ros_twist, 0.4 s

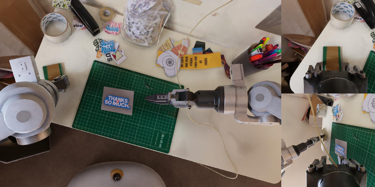R 412 -93 86, 8 93 -37, -2 -37 -93, 33. L 479 186 22, 42 9 -90, 23 -97 1, 53. Camera 303 2 700, 20 -11 -97, -2 -99 11

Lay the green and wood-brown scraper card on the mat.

right_twist: {linear: {x: 0.000, y: 0.000, z: 0.000}, angular: {x: 0.00, y: 0.00, z: 0.00}}
right_gripper: {position: 0.032}
left_twist: {linear: {x: 0.000, y: 0.000, z: 0.015}, angular: {x: 0.00, y: 0.00, z: 0.00}}
left_gripper: {position: 0.042}
